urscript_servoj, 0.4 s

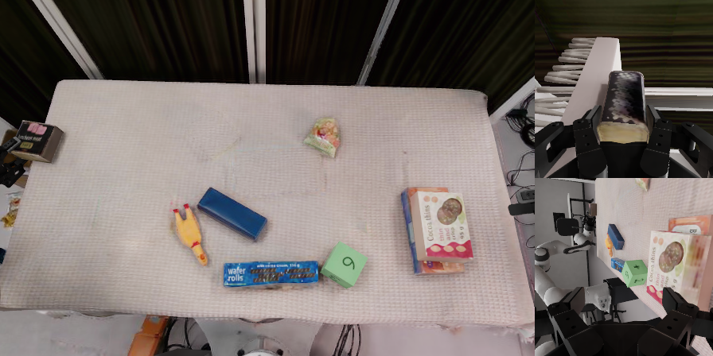R joints -56 30 10 -102 32 76 -104, 413 -463 212, -10 90 -42, 4 -42 -91, 85. L joints 50 61 7 -91 -94 90 17, 546 624 28, 83 -55 -8, 6 -5 100, 50. Camera 181 -4 868, 36 1 -93, 6 -100 1
servoj([-0.9708, 0.5171, 0.1782, -1.7818, 0.5559, 1.3347, -1.8096]) # right
rq_move(0) # right
servoj([0.8739, 1.0645, 0.1278, -1.5884, -1.6322, 1.5686, 0.2984]) # left
rq_move(105) # left

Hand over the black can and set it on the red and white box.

servoj([0.8820, 1.0749, 0.1200, -1.5580, -1.6308, 1.5638, 0.2649]) # left
rq_move(224) # left
